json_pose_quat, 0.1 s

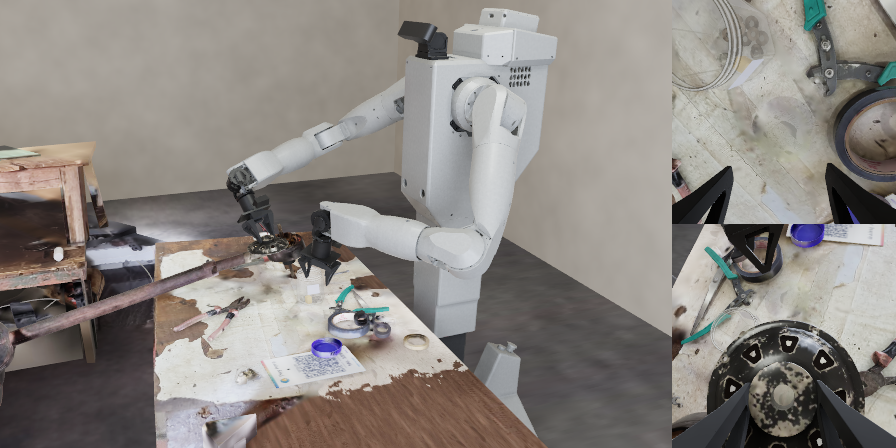R 568 -158 213, -27 62 -74, 96 26 -13, 46. L 461 27 133, 5 -20 -98, -66 72 -19, 66. Camera 1023 1692 948, -33 -88 -34, -94 35 0
{"right": {"position": [0.568, -0.158, 0.213], "rotation": [0.322, -0.587, -0.724, -0.167], "gripper": 0.046}, "left": {"position": [0.461, 0.027, 0.133], "rotation": [0.011, 0.356, -0.928, 0.104], "gripper": 0.066}}

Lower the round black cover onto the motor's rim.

{"right": {"position": [0.548, -0.202, 0.237], "rotation": [0.320, -0.634, -0.682, -0.172], "gripper": 0.000}, "left": {"position": [0.428, -0.032, 0.136], "rotation": [0.011, 0.299, -0.950, 0.086], "gripper": 0.060}}
